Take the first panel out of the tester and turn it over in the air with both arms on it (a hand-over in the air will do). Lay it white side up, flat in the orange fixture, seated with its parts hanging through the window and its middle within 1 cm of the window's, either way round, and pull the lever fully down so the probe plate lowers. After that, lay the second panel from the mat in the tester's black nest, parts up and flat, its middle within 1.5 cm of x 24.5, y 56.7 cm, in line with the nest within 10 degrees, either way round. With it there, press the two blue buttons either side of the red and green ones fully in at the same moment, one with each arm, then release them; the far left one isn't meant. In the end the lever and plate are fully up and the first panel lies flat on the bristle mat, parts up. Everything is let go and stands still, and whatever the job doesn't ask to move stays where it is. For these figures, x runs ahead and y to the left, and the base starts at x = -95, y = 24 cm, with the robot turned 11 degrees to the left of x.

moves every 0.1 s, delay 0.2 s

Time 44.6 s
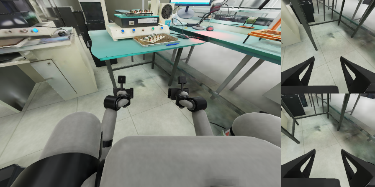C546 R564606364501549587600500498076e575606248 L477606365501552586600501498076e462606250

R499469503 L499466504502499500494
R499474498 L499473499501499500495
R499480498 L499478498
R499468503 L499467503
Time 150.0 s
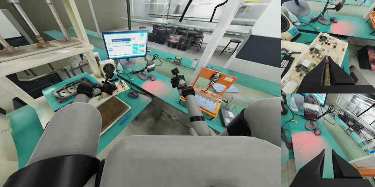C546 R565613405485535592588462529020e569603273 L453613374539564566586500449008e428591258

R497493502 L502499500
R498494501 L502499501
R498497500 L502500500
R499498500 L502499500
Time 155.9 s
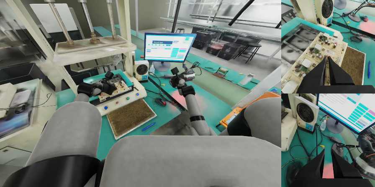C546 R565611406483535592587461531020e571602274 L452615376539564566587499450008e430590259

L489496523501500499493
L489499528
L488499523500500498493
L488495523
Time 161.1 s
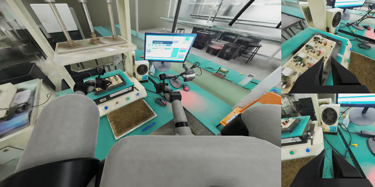C546 R529623395459538583591510541020e553606268 L438614391543551575587500450020e431587267

R468514492494498513500 L502507460498497501500
R478508494496498509500 L500507474498498501500
R479510496496498509500 L496509474498497501500
R477512498495498512500 L494508468499496500500
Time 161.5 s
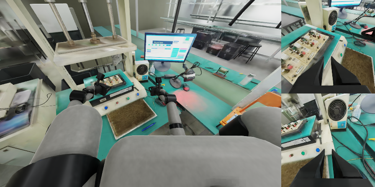C546 R518629392451537578587528541020e547606267 L441615377542550575587500451020e431592253

R473514498494497513500 L496510461499496500500
R477514499494498513500 L494520462499496500500
R478514500495498514500 L489522464499495500500
R477513500495498514500 L488521466500495500500
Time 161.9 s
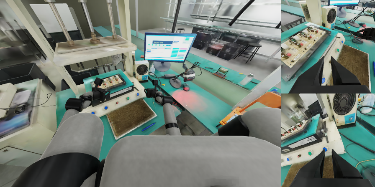C546 R509634391443535574580542542020e543605268 L440617366540550577588500453020e433595241

R478511500495498512500 L488524471500496500500
R479508502495498512500 L488528475500497500500
R481506503496498511500 L487528479500496500500
R487503502498499508500 L485528484499496500500
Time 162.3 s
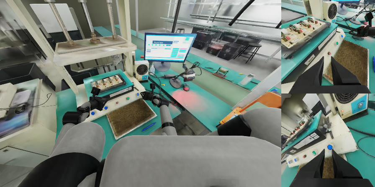C546 R501642390436531570571559539020e539604271 L438624355537548579590500457020e437598230

R492500501499499505500 L489524490
R495499502500500504500 L491520493
R496500501499500503500 L495516494
R495499500 L494514494
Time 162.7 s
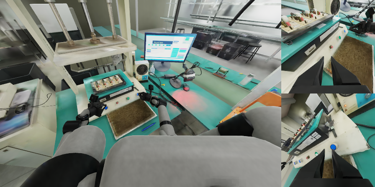C546 R497644390432527568565566538020e538602273 L433633350535548581592500460020e440599225

R497498501 L495512495
R497499501 L496510496500499500500
L496510496
L496510495
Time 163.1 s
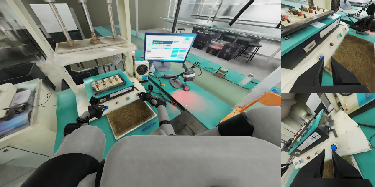C546 R495644390432527568564567538020e537602274 L432637349535547581592500460020e440599225

R500498501e505499502 L496510495
R500498501e505499502 L496509496
R501498501 L497507496
L498503497
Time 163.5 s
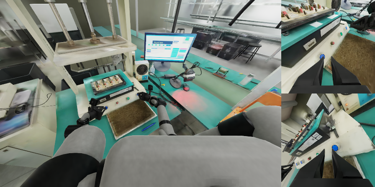C546 R495643391431525568562568538020e537601274 L431640349535547581592500461020e441599225

L498502498
L498502498
L498502498
L499502498
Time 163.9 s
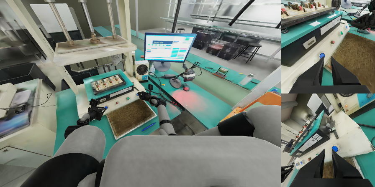C546 R495643391431525568563568538020e538601275 L431641348535547581592500461020e441599225

L499502498
L499501498
L498501498
L498501498
L498501498
L498501498
L498501498
R497502503 L499505502
R495505506 L501510507
R493507508 L502513511
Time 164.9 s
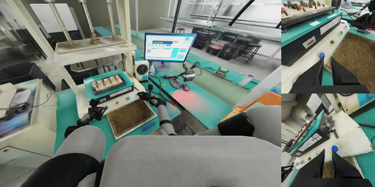C546 R495644391431526568563568538020e538601275 L431642348534547581592500461020e441599225

R495506510 L501507515
R493502510 L499505515
R495500508 L499504512
R497499506 L498503510
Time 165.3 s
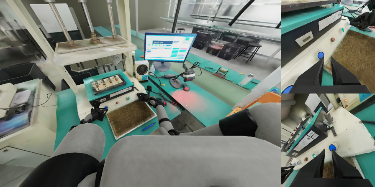C546 R493649392432527568564568537020e538599279 L432648351535549580592499460020e441600229

R498500504 L498502508
R499502502 L496501507
R500503501 L494500507
R500504501e505496506 L494499506
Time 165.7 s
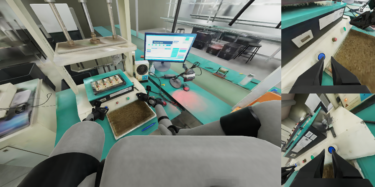C546 R492650394432527568563568537020e538597282 L432650353535548580592499460020e441601232

R500505501e506496506 L494498505
R500506501 L493499505
R501505500 L494499505
R501504500 L494499504
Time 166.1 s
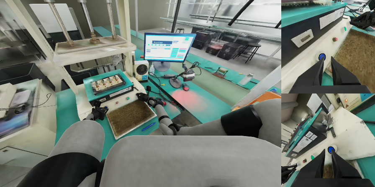C546 R491650394431524568562569539018e540596283 L432651354536548580592499460020e441601233

R501504499 L495499504
R501504499 L494499504
R501504499 L494499504
R500503499 L494499504
R501501499e499497503 L494499504500497502500
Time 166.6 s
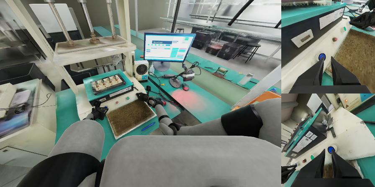C546 R491650395431524568562568539018e540596284 L431651354536548580591499459020e440601233

R500500500500500500500 L500500500500500500500 B500500500
R500500500 L500500500
R500497501
R500498500
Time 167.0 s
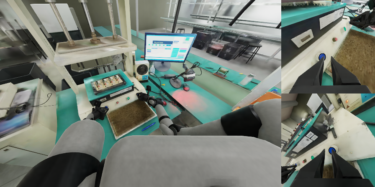C546 R492649395431524568563567539019e540597283 L432651354537547580591499459020e441601233

hold
hold
R500501501 L497499502
R500504501 L495499503500498501500
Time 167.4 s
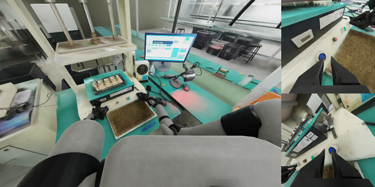C546 R492649395431525568563568539019e540597283 L432651354537547580591499459020e441601233

R499507500 L493499504
R500509499 L492499506500498502500
R500509498 L492499506500498502500
R501509498497501499500 L493499505500498502500
R502508498497501498500 L493499504500498502500
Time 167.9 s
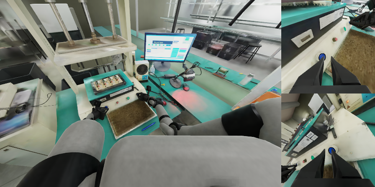C546 R492650395430522568561568541018e540596285 L432651354537547580591499459020e440601234

R503508498498501498500 L493499504
R503508498498501498500 L493499504500498502500
R502507498 L493498504
R502507498 L493499503
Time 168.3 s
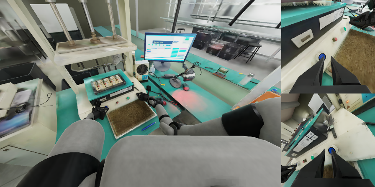C546 R492650396430522568561568540018e540596285 L432651355537547580591499459020e440601234

R502507498 L493499503
R502507498 L493499503
R502507498 L493498504
R502507498 L493498504
R502507498 L493499503
R502507498 L493499503
R503504496 L494496501501498502500
R505502494498501497500 L496493499501498503500
R508495488499502496500 L501488494503500504500
R511491484500502494500 L505483489504501505500
R518489483501503491500 L512482491505503508500
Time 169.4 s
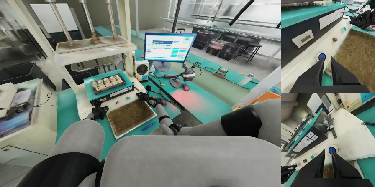C546 R492649395431525569563567539019e540597282 L432650354536547581591500459020e441601233

R522490485501503488500 L519483495507505510500
R528490489502504485500 L525483505509507512500
R531490492502504482500 L529485511510508513500
R533491493502505481500 L532485514511509513500
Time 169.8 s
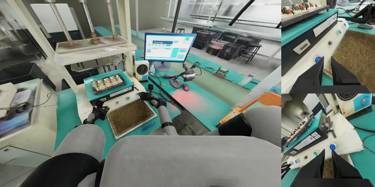C546 R498643390437530571571559538019e542604272 L436644352534545582589512456020e441600227

R533490494503505480500 L530482516512509514500
R533490494503504480500 L530479518513509515500
R533490494503504480500 L531479518513509514500
R534489494503505480500 L530480517513509514500
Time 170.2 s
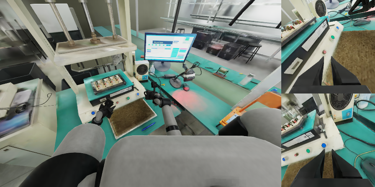C546 R510637388450541576586538535019e546607266 L448641355536541584579533449020e440600228

R532489494503505480500 L531480518513509514500
R533489494503505481500 L530480518513508514500
R534488495503505480500 L530480518512508514500
R534486496504505480500 L530481517512509514500
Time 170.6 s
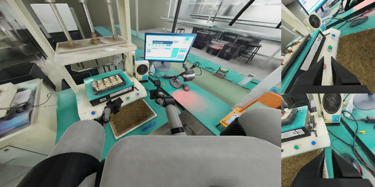C546 R522632386467549581594513530019e552608263 L461635361540535585563556447020e438599233

R534486496504504480500 L531480518513509514500
R523490498502503488500 L517486512509505508500
R523491498502503489500 L518489512507504507500
R528490497503503486500 L526490514508505509500
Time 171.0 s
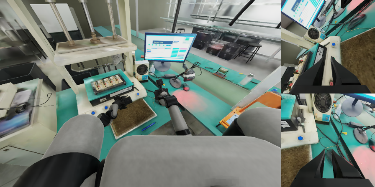C546 R536628383487551585596485524019e560608260 L476628368545529584542576451020e438599242

R528489498503503487500 L526488514508505508500
R528490498502503488494 L522485517509505508500
R532490497503504486494 L526488518509505509500
R534489497503504486500 L532488516508506508500
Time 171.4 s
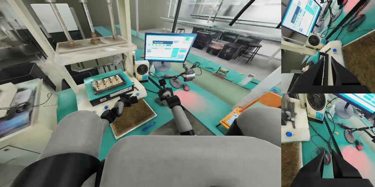C546 R544625381498550586593470520018e565608259 L485626371547528584529585456020e439599247

R534491496502504486500 L532486517509506508500
R536490496503504486500 L530487518510506509500
R537489497503504486500 L531487517509505508500
R536489496503504486494 L532486517509505508496
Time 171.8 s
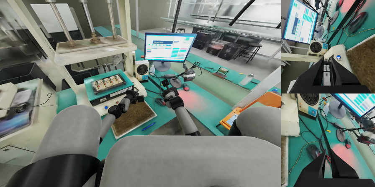C546 R553623380508548587588456517013e570607258 L495624376550526582516591461020e441599255

R536490496503504486495e512498493 L532487518509506508500
R536490496503504486500e510498493 L529488517509506508500
R521495497501502492500 L517489511506503505500
R514498497500501494495 L516489509505503503500
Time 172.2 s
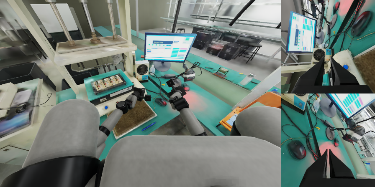C546 R569618379523540589577437508005e577606256 L509622383554524581500596472017e446599264

R517495498501501494495 L516493509504503504500
R519494498502502493500 L518492509505503504500
R516495498501502494500 L515490508505503503500
R512496499501501495500 L512492506504502503500
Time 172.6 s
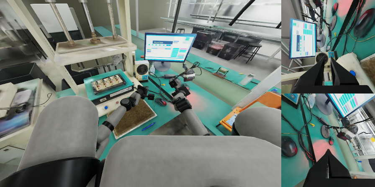C546 R575617377528537589572431506000e580605255 L515620386556523580492597477017e449598270

R513495499501501495500e498501496 L509494505503502502500
R512495499501502496500e497502496 L508494504503502501500
R508499499500501498500 L507494505503501502500
R507498499501501498500 L509494504503502502500
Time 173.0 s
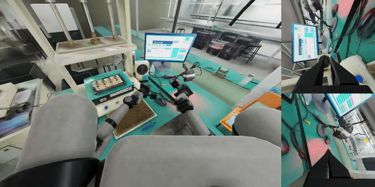C546 R580616377531534589567426505000e582605254 L519619388557523579488597481017e451597273

R509497499501501497500 L510494504502502502500
R508497499 L505495504
R506497500 L503495502
R504497500 L501497501
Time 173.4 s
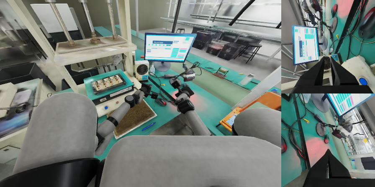C546 R581616376532533589566425504000e582605253 L522618389558522578485597483017e452596275

R503497500 L501498501
R503497500 L501498501
R503498500 L501497501
R503498500 L501497501
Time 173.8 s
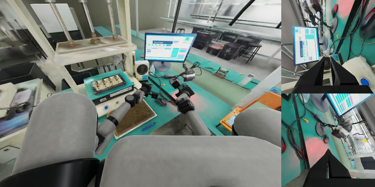C546 R582616376533533589566425504000e582605253 L522618389558522578485597484017e453596275

R503498500 L501496501
R503498500 L501496501
R502498500 L501496501
R502498500 L501496501
R502498500 L501497501
R502498500 L501498500
R502498500
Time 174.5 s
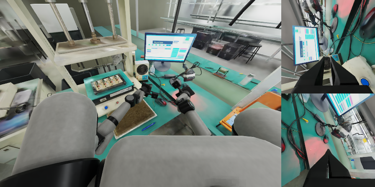C546 R582616376533533589565424504000e582605253 L522618389558522578485597484017e453596276

R502498500
R502499500
hold
hold
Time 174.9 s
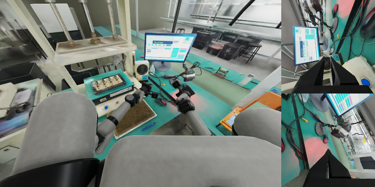C546 R582615376533532589565424503000e582605252 L522618389558522578484597484017e453596276

hold
B499499494
B498497488
B497496483
B495495483
B494494481
B494494481
B494494481
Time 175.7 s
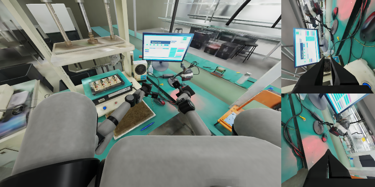C546 R583615376534532589565424503000e582605252 L523618389558522578484597484017e453596276

B494494481
B494494481
B494494481
B494494481
